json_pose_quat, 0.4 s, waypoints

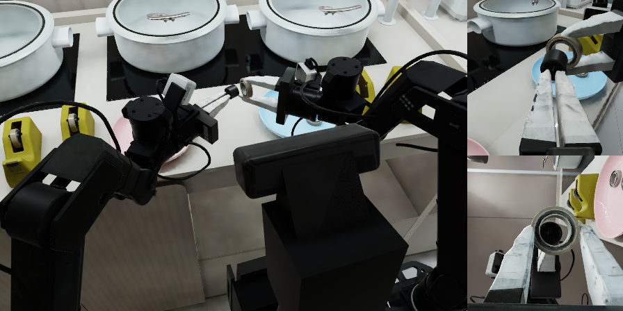R 422 -93 174, 62 78 -1, -1 -1 -100, 41. L 409 -34 175, 55 -84 0, -84 -55 0, 4. Camera -124 101 658, 61 -18 -77, -28 -96 0
{"right": {"position": [0.422, -0.093, 0.174], "rotation": [0.662, -0.672, 0.234, -0.233], "gripper": 0.041}, "left": {"position": [0.409, -0.034, 0.175], "rotation": [0.336, 0.623, -0.337, 0.621], "gripper": 0.004}}

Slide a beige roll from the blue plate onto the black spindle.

{"right": {"position": [0.420, -0.086, 0.173], "rotation": [0.665, -0.671, 0.234, -0.231], "gripper": 0.000}, "left": {"position": [0.409, -0.034, 0.174], "rotation": [0.335, 0.623, -0.338, 0.621], "gripper": 0.000}}
